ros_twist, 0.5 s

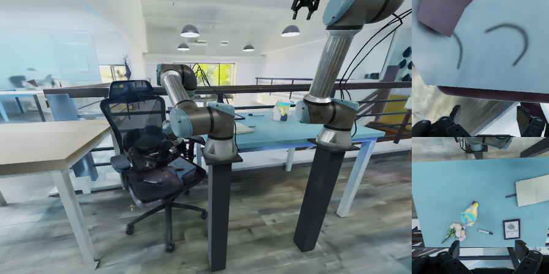R 350 -262 664, 29 -3 -96, 2 100 -3, 87. L 470 412 -233, 18 -46 -87, 85 51 -9, 88. Camera -661 506 350, 92 -18 -34, -19 -98 0

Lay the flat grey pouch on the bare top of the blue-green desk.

right_twist: {linear: {x: 0.000, y: 0.000, z: 0.000}, angular: {x: 0.00, y: 0.00, z: 0.00}}
right_gripper: {position: 0.088}
left_twist: {linear: {x: 0.000, y: 0.002, z: -0.054}, angular: {x: 0.01, y: 0.00, z: 0.00}}
left_gripper: {position: 0.088}
